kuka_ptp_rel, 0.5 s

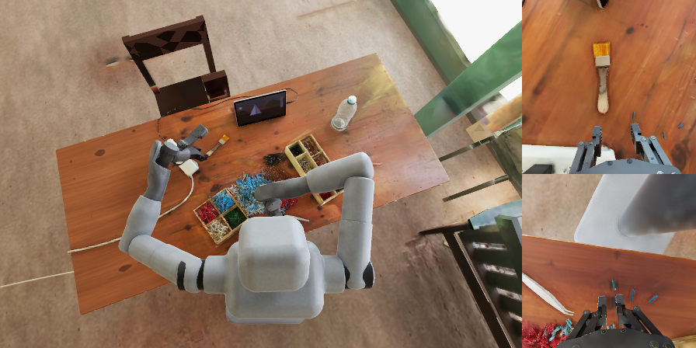R joints 99 9 -124 -108 0 -28 59, 184 -43 46, -27 -16 -95, -50 86 0, 12. L joints -34 54 29 -93 -20 63 -50, 502 285 112, 39 -33 -86, -65 -76 0, 37. Camera 17 36 1271, 31 -1 -95, -1 -100 0

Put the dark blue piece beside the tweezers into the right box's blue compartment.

R: PTP_REL {A1 -0.39, A2 -1.45, A3 0.26, A4 -0.18, A5 -0.48, A6 0.58, A7 0.19}
R: GRIP(11.6)
L: GRIP(36.9)
